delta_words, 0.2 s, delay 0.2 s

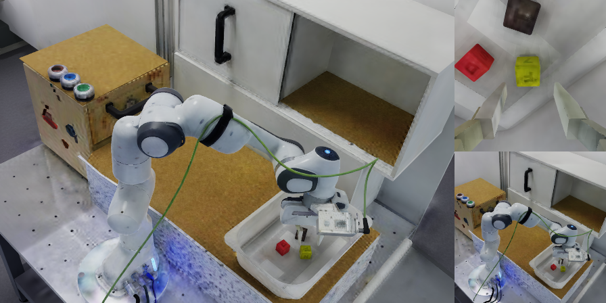R 333 1227 974, 0 99 -15, 100 -1 -1, 54. Camera 1300, 4 67 74, 100 -6 0

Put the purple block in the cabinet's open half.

R left 5 down 3 away 35 tipaway 12 cw 9 tipright 2 open 5
